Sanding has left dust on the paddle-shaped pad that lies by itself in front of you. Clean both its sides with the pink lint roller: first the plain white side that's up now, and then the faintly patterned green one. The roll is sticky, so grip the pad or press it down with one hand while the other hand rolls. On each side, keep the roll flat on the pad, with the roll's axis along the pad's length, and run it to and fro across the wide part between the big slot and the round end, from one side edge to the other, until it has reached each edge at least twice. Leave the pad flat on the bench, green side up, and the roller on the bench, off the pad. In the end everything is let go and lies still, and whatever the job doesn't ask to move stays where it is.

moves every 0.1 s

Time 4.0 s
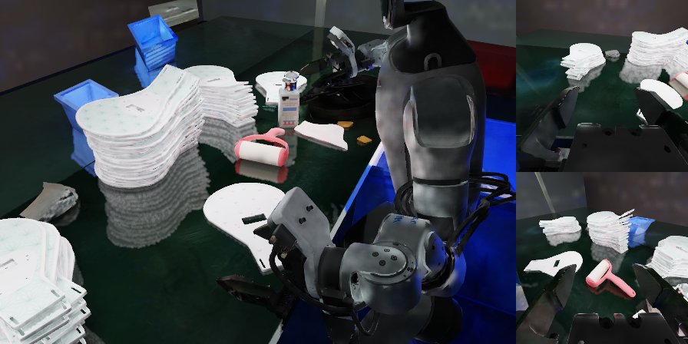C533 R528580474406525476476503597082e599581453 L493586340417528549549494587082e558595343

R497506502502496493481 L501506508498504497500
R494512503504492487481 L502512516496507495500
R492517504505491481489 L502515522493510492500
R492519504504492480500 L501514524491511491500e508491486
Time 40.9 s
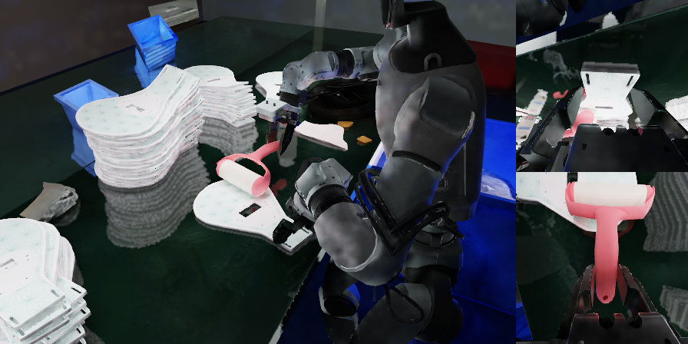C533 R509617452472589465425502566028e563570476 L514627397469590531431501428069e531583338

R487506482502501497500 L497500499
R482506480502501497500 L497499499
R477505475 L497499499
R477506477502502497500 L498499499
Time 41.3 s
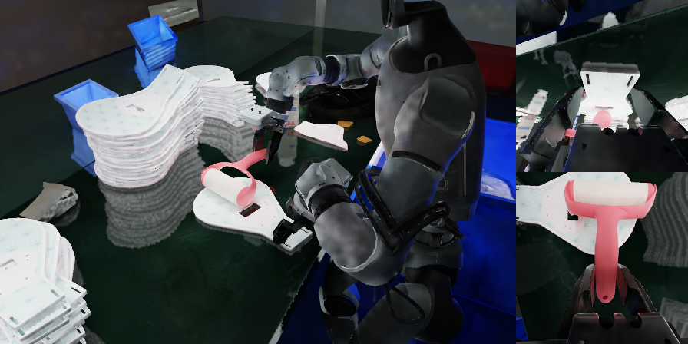C533 R501617443473590465424503565028e552573472 L514627397469590531431501428069e531583338

R477506476502502497500 L498500499
R476505476503502498500 L498500499
R475505477503502498500 L498499499
R474505477503501498500 L498499499
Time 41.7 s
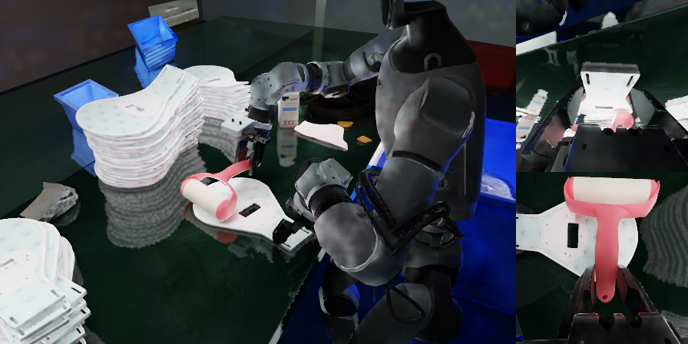C533 R491618433474590466425503566028e541574464 L513627397468590531431501427069e531583338

R481504484502501498500 L498500499
R485504487
R486502489
R495501497
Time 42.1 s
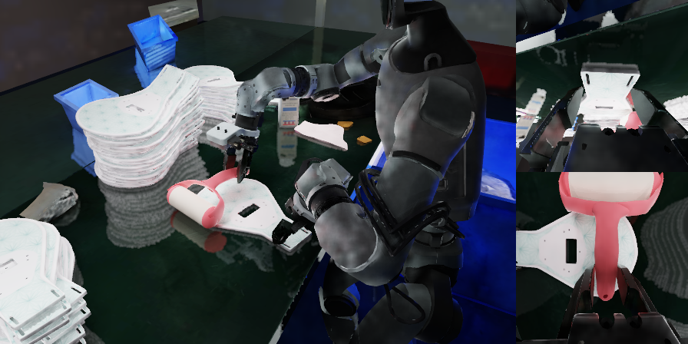C533 R486619428476591467425504566028e535574459 L513627397468589531432501427069e531583338

R505500509502500500500
R517499521
R523498525
R519497518
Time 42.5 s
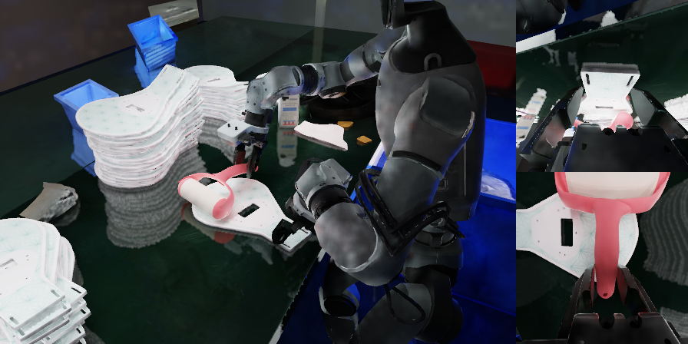C533 R492620436476592470426502567028e541574464 L513627397468589531431501427069e531583338

R518495517
R521495520
R524495525500499501500
R523494524
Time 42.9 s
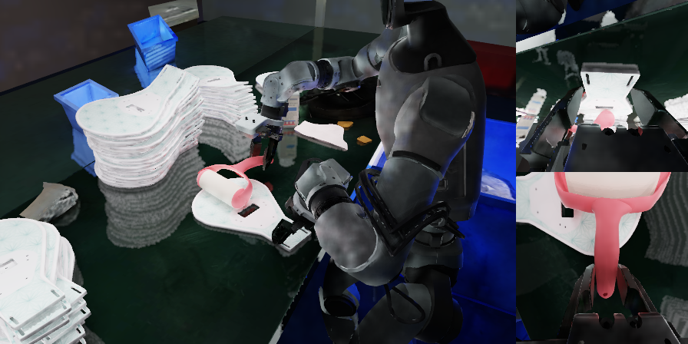C533 R502620445477593470426503567028e551573471 L513627397468589531431501427069e531583338

R523494525
R523494526
R523494526
R522494526
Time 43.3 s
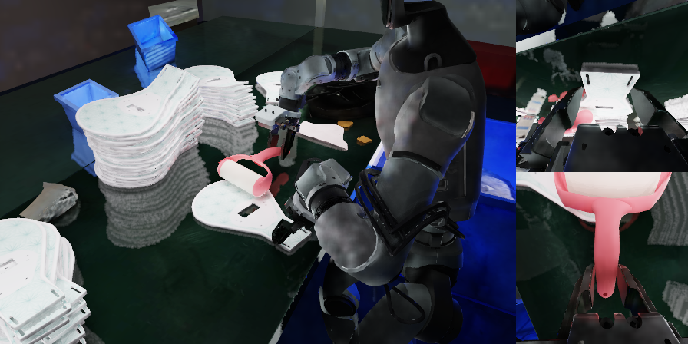C533 R513620455478593470426503567028e563569477 L513627397468589531431501427069e531583338

R514494518499499502500
R508493514
R508495513
R501497506501500501500
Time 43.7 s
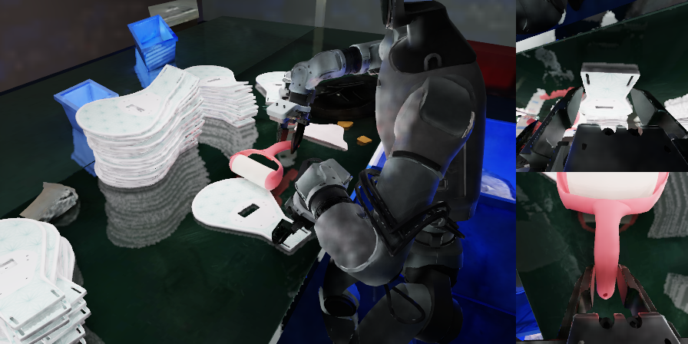C533 R517619460477592469425503566028e569567478 L513627397468589531431501427069e531583338

R490497494
R480499482
R479503475
R485504481501501497500
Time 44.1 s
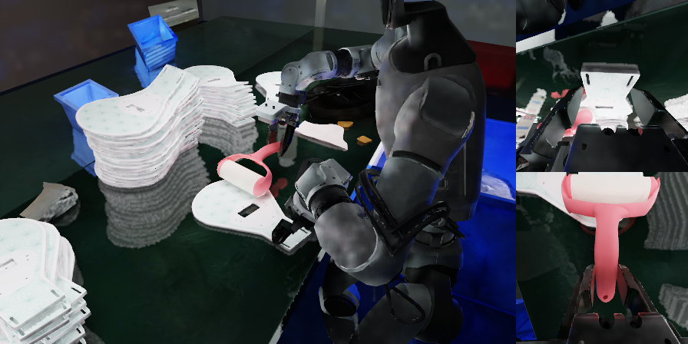C533 R509617452475591468424502565028e561569476 L513627397468589531431501427069e531583338

R486506483502502496500
R482506481502502497500
R476504475502501498500
R476505477503502497500
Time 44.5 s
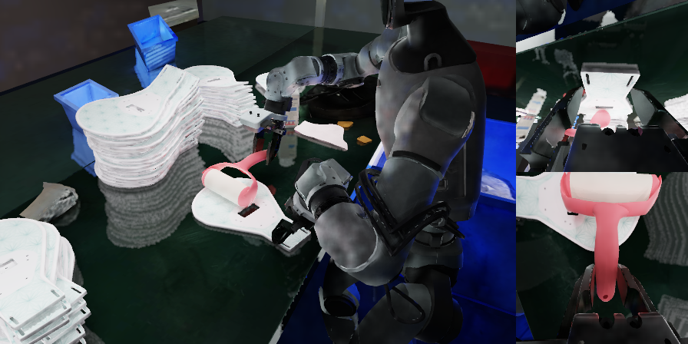C533 R501617443476592469424503565028e550572471 L513627397468589531431501427069e531583338

R476505477503502497500
R476505477502502498500
R475505477502502498500
R473504477502502499500
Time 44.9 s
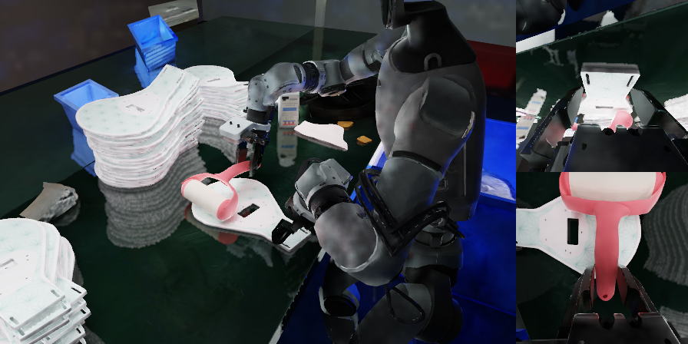C533 R492618433478593469424504565028e539573463 L513627396468589531431500427069e531583338

R480503485503502499500
R484503489503501499500
R485502489
R495501498
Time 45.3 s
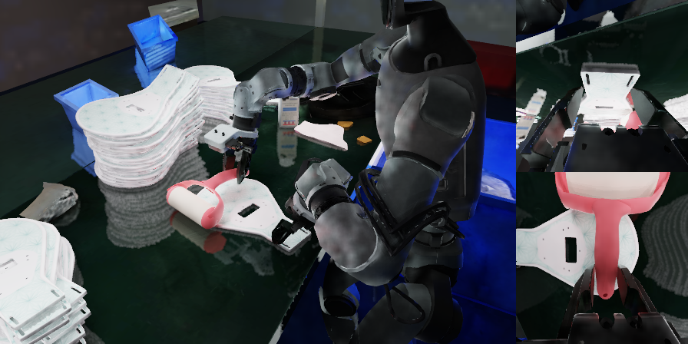C533 R486619428479593471425504566028e533572457 L513627396468589531431500427069e531583338

R506500511
R517499522
R523497525501500500500
R519496519
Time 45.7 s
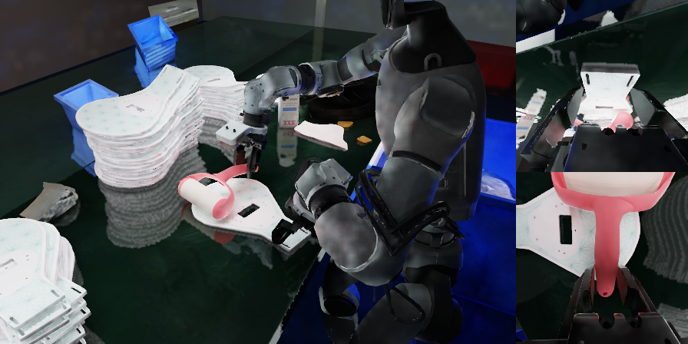C533 R493620436479594474425502567028e539573463 L513627396468589531431500427069e531583338

R519495518
R522496521
R525496526
R515495515
